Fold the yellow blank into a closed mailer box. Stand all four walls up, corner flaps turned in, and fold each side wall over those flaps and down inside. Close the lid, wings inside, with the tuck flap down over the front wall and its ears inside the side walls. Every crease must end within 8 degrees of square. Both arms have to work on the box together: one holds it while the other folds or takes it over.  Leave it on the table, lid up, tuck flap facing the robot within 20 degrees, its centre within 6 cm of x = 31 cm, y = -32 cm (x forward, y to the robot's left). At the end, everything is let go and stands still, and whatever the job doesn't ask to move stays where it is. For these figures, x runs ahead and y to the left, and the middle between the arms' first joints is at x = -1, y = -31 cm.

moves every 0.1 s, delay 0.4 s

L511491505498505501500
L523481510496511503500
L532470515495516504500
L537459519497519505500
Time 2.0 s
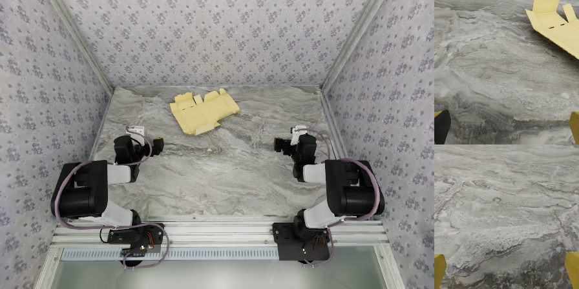C560 R581698373505548587600497496093 L425696375515544589599492487093

L538461516495520505500
L539469511492521505500
L542483509491521505460
L545493509491520505460
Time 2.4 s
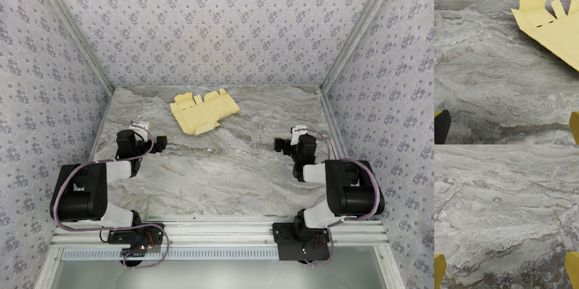C560 R581698373505548587600497496093 L430692378521548585598493479093

L547505510490520505473
L547510511489520505493
L545506512491520505500
L546501514493520505500
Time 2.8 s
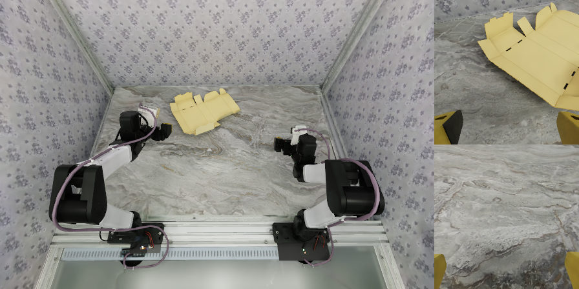C560 R581698373505548587600497496093 L444680385535552578592497460054

L546500513493520504500
L547501513493520504500
L546503511492520504500
L546504510492520504500
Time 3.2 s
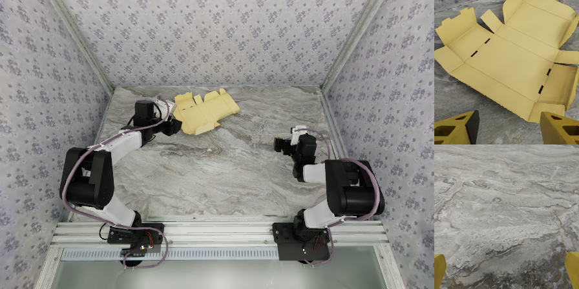C560 R581698373505548587600497496093 L456683390544561566585496447047

L546504509492520504500
L545505508491520504500
L545505507491521504500
L544507506490521505500
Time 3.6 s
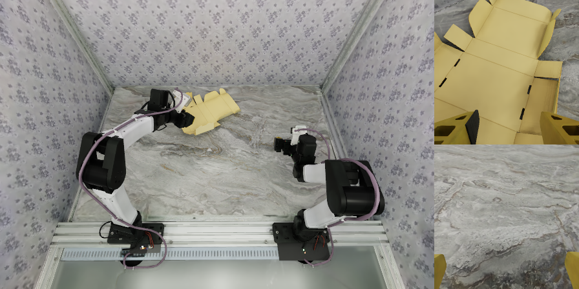C560 R581698373505548587600497496093 L470683397552566555575496434047

L542508503489520505500
L530509495490516504500
L521517490491511502500
L515522489492507501500
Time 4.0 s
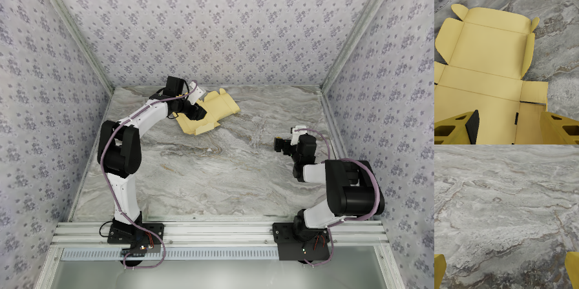C560 R581698373505548587600497496093 L484683404557570542563496422047

L515522495494505500500
L516519499496504500500
L515514499498504499500
L513509500499503499500
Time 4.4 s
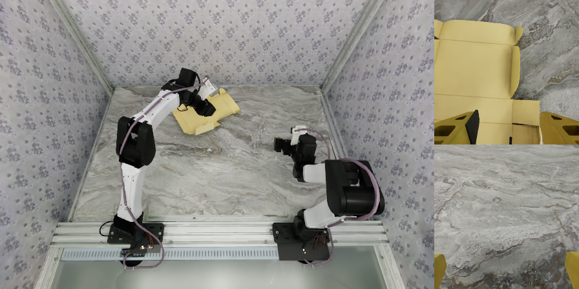C560 R581698373505548587600497496093 L493685407559574532553494416047

L512506501499503499500
L512507503
L512507504
L511508502
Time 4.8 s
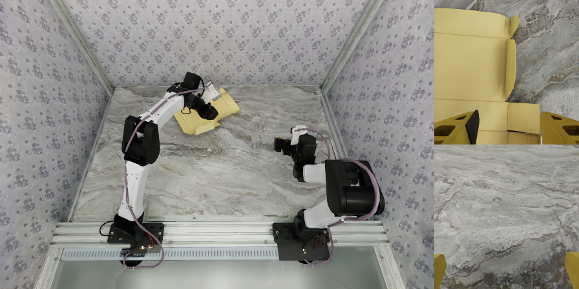C560 R581698373505548587600497496093 L496691406558576528552492415047

L510506502
L508504501
L508501501
L507500501
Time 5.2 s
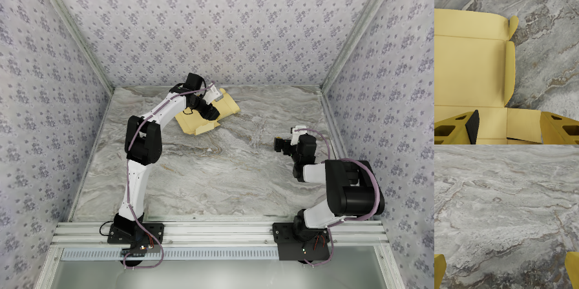C560 R581698373505548587600497496093 L498693407559576527551492414047

L507500501
L507500501
L507500501
L506500500
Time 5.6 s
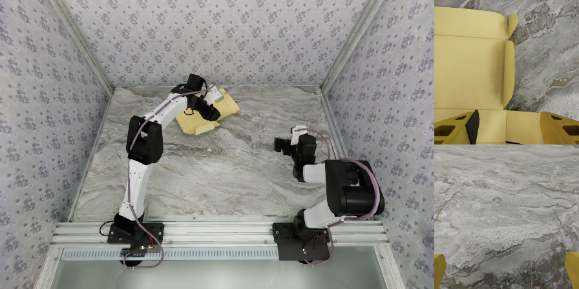C560 R581698373505548587600497496093 L499694407559577527551491414047

L504501499
hold
hold
hold
L510510504
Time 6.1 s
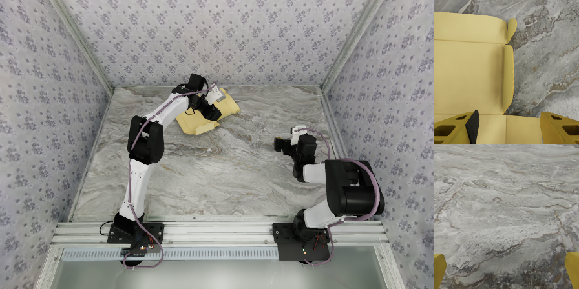C560 R581698373505548587600497496093 L500694408559576527550492414047

L519520509
L517519508
L518521506
L515516507
L514512510500499499500
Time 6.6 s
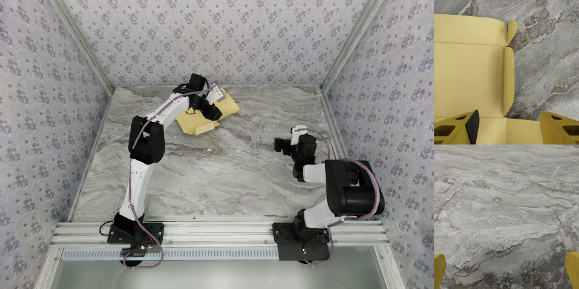C560 R581698373505548587600497496093 L501695409559576527549492413047

L509511506
L507512503498499501495
L505512502498499501495
L505511502
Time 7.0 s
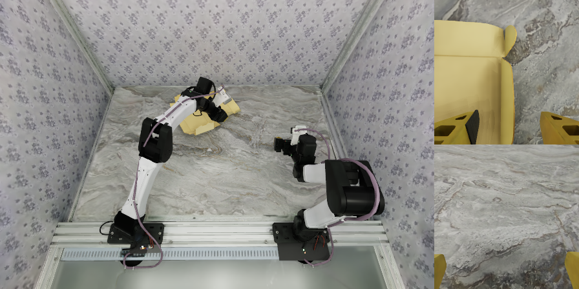C560 R581698373505548587600497496093 L508702412561575526548492413047

L503512500497499501500
L502512500497498502500
L500510499497498502500
L498506498497498502486
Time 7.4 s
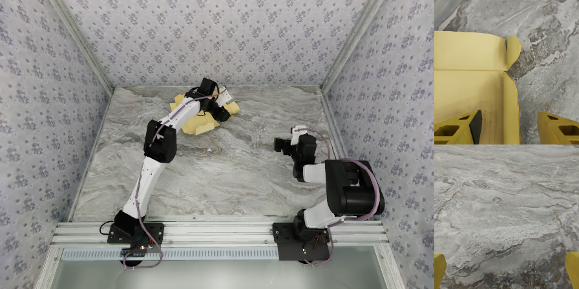C560 R581698373505548587600497496093 L512705414562574526547492412043

L496503498498498502486
L494502499498498502479
L494502500498498502485
L493501500498499502478
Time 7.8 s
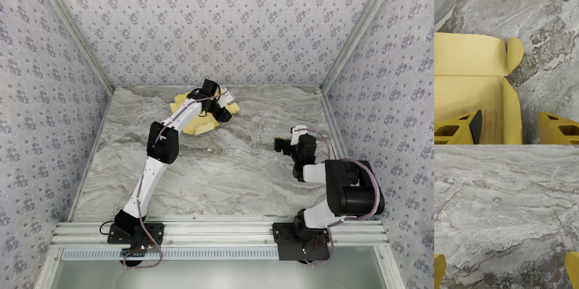C560 R581698373505548587600497496093 L513707415562574526547492412039

L492500501498498502486
L492502500498498502500
L492505499498499502500
L492505499498499502500
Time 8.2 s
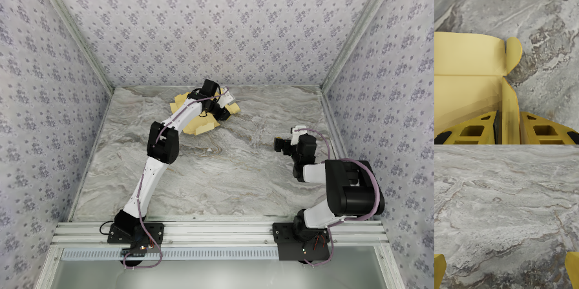C560 R581698373505548587600497496093 L513707415562574526547491412009

L493505499498499502500
L493505498497499502500
L493505498498499502500
L493505499498499502500
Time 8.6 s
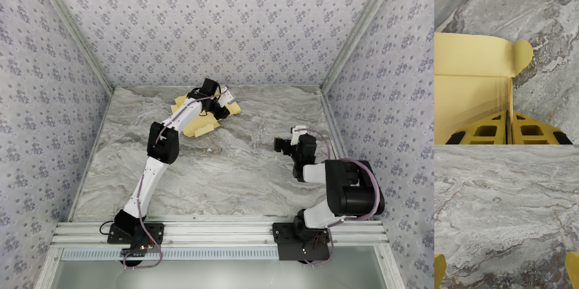C560 R581698373505548587600497496093 L513706415562574526547492412001

L494505499498499502500
L493505499498499502500
L493505499498499502500
L493505499498499502500
L493505499498499502500
L493505499498499502500
L494505498498499502500
L495505499
L495504500
L495504500
L496503501
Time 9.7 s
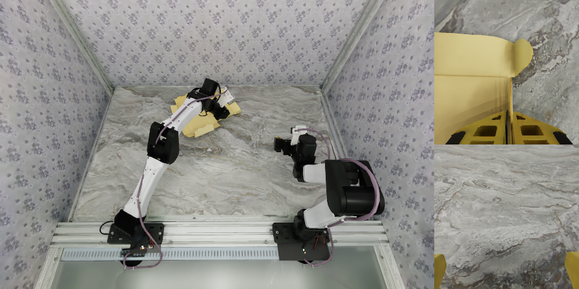C560 R581698373505548587600497496093 L513706414562574526547491412001

L496503501
L496503501
L496503501
L496503501
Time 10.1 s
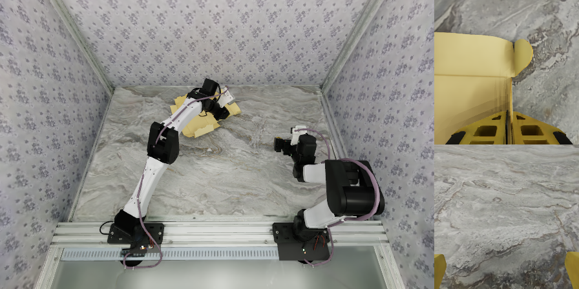C560 R581698373505548587600497496093 L513707414561575525547491412001

L496503501
L496503501
L496503501
L496494500500497501500
L497485499500495501500
L497476494500490501500
L499466491500485501500
L499466488501478501500
L505467488504475499500
L509467490507472498500
L510466493508471497500
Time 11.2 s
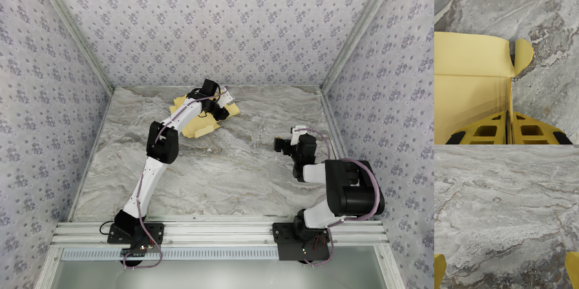C560 R581698373505548587600497496093 L512707413559576525551489415001

L509466496509469496500
L506466497510468496500
R493495498493498504460 L504466496510467496500
R486491495487495509460 L504466495510467496500
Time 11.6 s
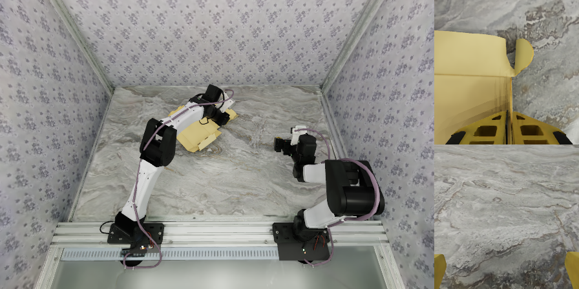C560 R581698373505548587600497496093 L511706405549581533568489428001

R481484494482493512472 L503466494510467496500
R475480494480492516491 L502466494510466495500
R473488488475491517495 L500467493510466495500
R472496481472491518500 L499467491509465496500
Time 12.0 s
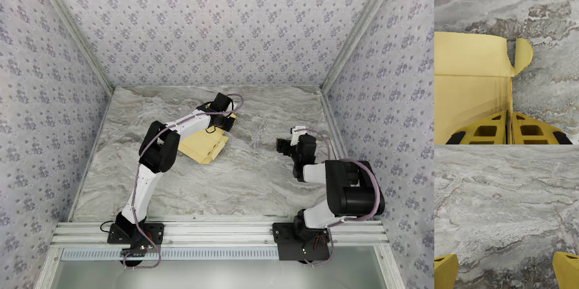C560 R581699373504552585600497497064 L514706399536582545585492447001

R471497477470491518500 L496474490508467497500
R470494477471491519500 L495480490508469497500
R470491478471491519500 L495484497508477497500
R470494477470491519500 L494489503508484497500
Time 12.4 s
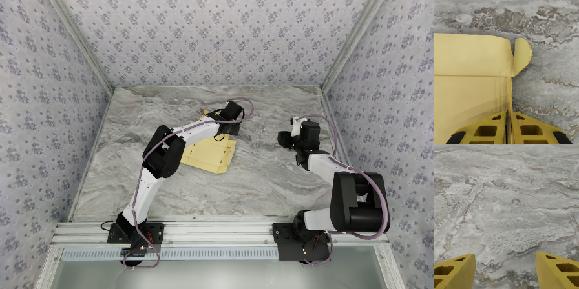C560 R575691375492563577600509503046 L517706394521581555596494472001

R470496474469491519500 L494495507506489498500
R470494473469491519500 L494501507506492499500
R472492473471492518500 L496501506505494499500
R474492475474493517500 L496501505505495500500
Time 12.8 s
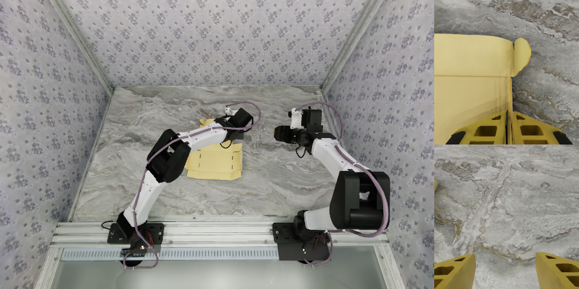C560 R568686373476576561597524508046 L517706389509579560600494494001

R477493475476494515500 L496501505504496500500
R482495478482496512500 L496501505504496500500
R485494481484496510500 L496501505504496500500
R486493483486496510500 L497501504504497500500
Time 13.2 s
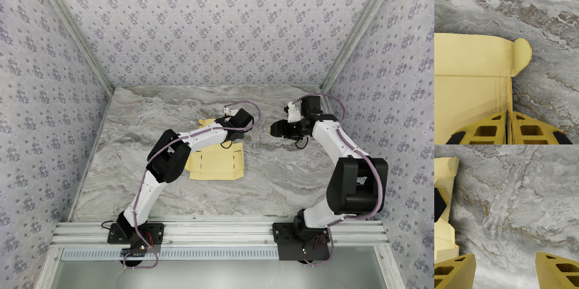C560 R561683370461583540591540508046 L517705389507578562600492498001

R486491486486496510500 L497501504504497500500
R485491486487496510500 L497501504504497500500
R485491485487495509500 L497501504504497501500
R486491485488495509500 L497501504504497501500
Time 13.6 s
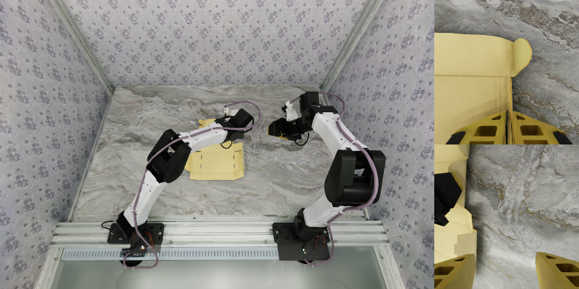C560 R558682367453584527588548504046 L516705389507578562600492499001

R489493487490496507500 L496500504504497501500
R491494487492497506500 L497500504504497500500
R492495488494497505500 L497500503503497500500
R493495490495497505500 L497500503503497500500
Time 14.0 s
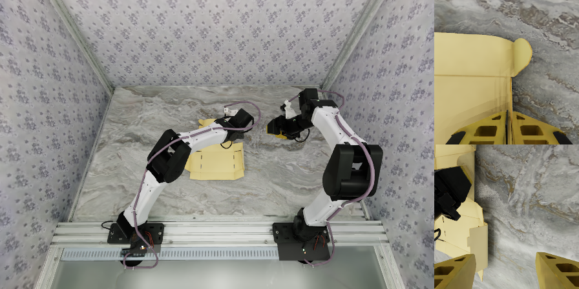C560 R555681367448583520585553502046 L516705390506578562600492499001

R493495491495498505500 L497500503503497500500
R493495491495498504500 L497500503503497500500
R493496491495498504500 L497500503503498500500
R493496491495498504500 L497500503503498501500
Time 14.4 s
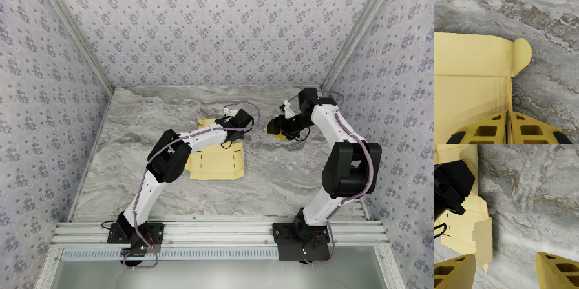C560 R555680366446583516584555501046 L516706390506577563600493499001

R493495491495498504500 L497500502503498501500
R493496492495498504500 L497499503503498501500
R493495492495498504500 L497499503503498501500
R493496492495498504500 L497499503503498501500
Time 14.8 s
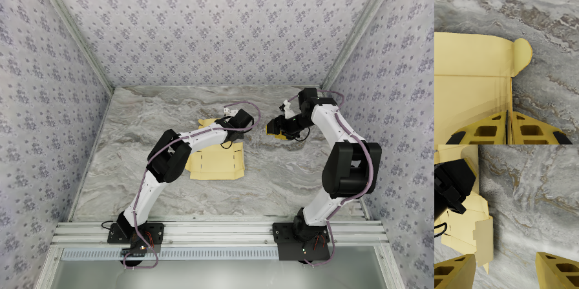C560 R555680366446582516584555501046 L516706390506577563600492500001

R493495492495498504500 L497499503503498501500
R493496492495498504500 L497499503503498501500
R493496492495498504500 L498499502502498500500
R494496492495498504500
R494496492495498504500
R493496492496498504500
R493496492496498504500
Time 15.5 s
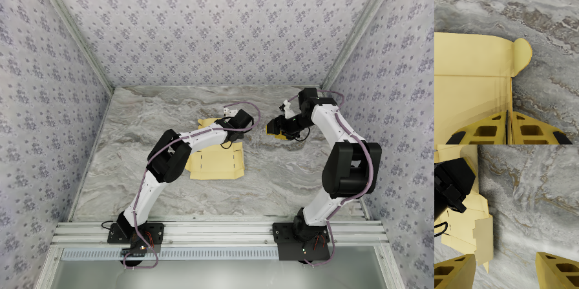C560 R555680366446582516584555501045 L516706390505577564600493500001

R494496492496498504500
R494496492496498504500
R494496492496498504500
R493496492496498504500
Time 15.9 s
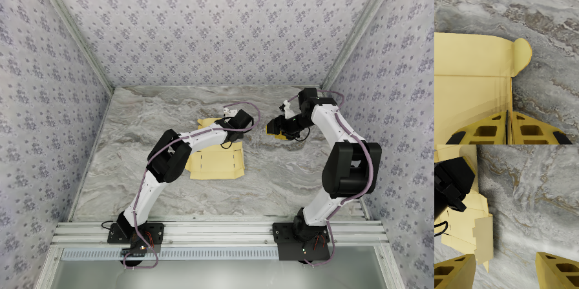C560 R555680366446582516584555501045 L516706391505576565600493501001

R493495492496498504500
R494496493496498504500
R495496493496498503500
R495496494496498503500
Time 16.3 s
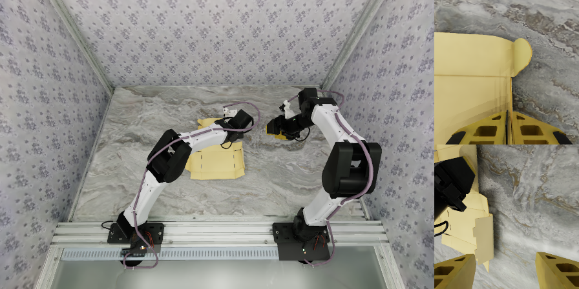C560 R554680366445582516583555501045 L515706391505576565600493502001

R495496495497498503500
R495497495497498503500
R495497495497499503500
R496497495497499503500
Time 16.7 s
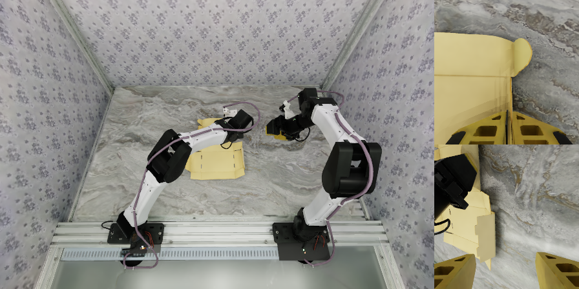C560 R554680365445582514583556501045 L515706391505576565600493502001

R496498495497499503500 L500500500500500500524
R496498495497499503500 L500500500500500500524
R496498495497499503500 L500500500500500500516
R496498495497499503500
R496498495497499503500 L499489490
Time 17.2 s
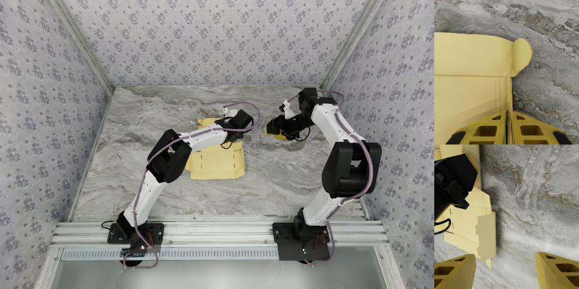C560 R554680365444582514583556501045 L515706391505576565600493502005

R496498495497499502500 L499477480
R497498496 L499465472
R498498498 L501456477
R499498499 L501445484494501497521
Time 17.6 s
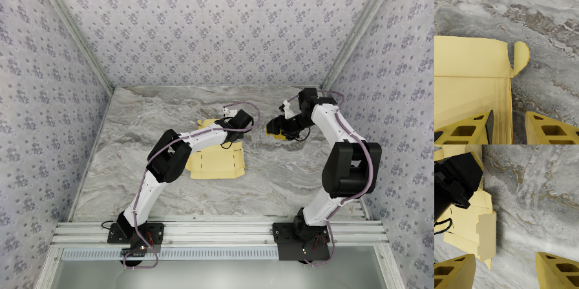C560 R554680365444581514582557501045 L515706391504576565600493502024

L499445488485501498521
L499446486476502499511
L497450484471502499500
R490502509500500499500 L474484487472503500500
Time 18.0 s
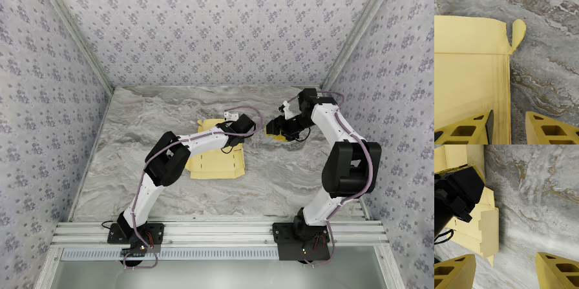C560 R553680364443581512582558500045 L516703383504577564600494501029

R481505519501500497500 L452516488472503502500
R474508527501501496500 L439529492475504501500
R482507523502502496500 L456509495483504498500
R486508528503504494500 L468483502491506490500
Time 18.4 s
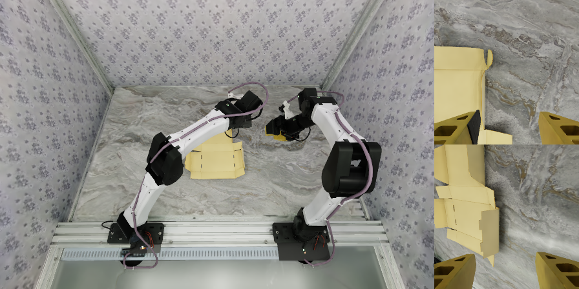C560 R553679364443581512582558500045 L522679385514581557599484499045

R486508532504506493500 L475468507496508486500
R481509539505505492500 L471470509496509484500
R485508531505505494500 L477474510498507487500
R486508532505505493500 L475479513498507487500
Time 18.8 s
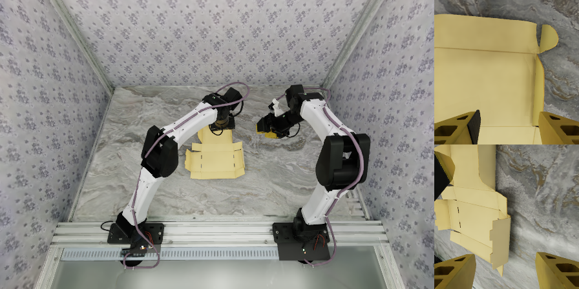C560 R545681368442581508582558502045 L505693386507593536599490507045

R486508534505506493500 L475480511497508486500
R480509540506506492500 L472480511496509484500
R485508531505505494500 L478477509498507486500
R486509530505506493500 L476476510498507486500
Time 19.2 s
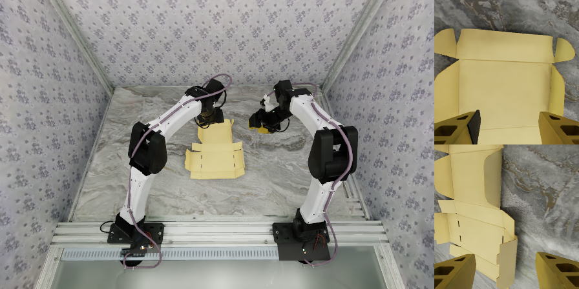C560 R538684375445583509584555502045 L494690391515594531598482507045

R486508533505506493500 L477476509498508485500
R482508537505506493500 L477477509497509485500
R484508530504505493500 L479477508498508486500
R488509524503505493500 L490485504498507490500
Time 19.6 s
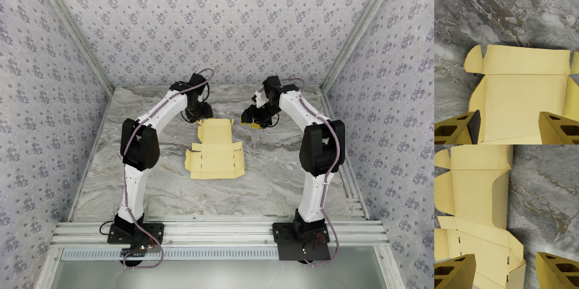C560 R532686383449585510586551503045 L484691396524593526596473508045

R493508521502506493500 L502499496497508493500
R494508520502506494500 L507505492496507495500
R495509516501505494500 L508506493496507495500
R497509512500505494500 L508507494497506495500
